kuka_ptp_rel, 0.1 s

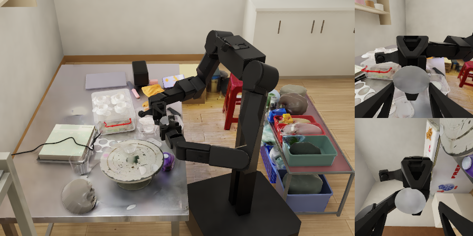R joints -12 22 22 -93 -117 -6 68, 366 -50 217, 0 100 2, -1 2 -100, 74. L joints 27 -24 -42 82 33 -57 3, 366 -23 212, -1 -100 2, -100 1 0, 51. Camera 835 1418 1278, -29 -77 -56, -94 35 0

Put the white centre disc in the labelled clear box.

R: PTP_REL {A1 -0.12, A2 -0.44, A3 0.41, A4 -0.16, A5 0.34, A6 -0.18, A7 -0.39}
R: GRIP(74.7)
L: GRIP(46.0)
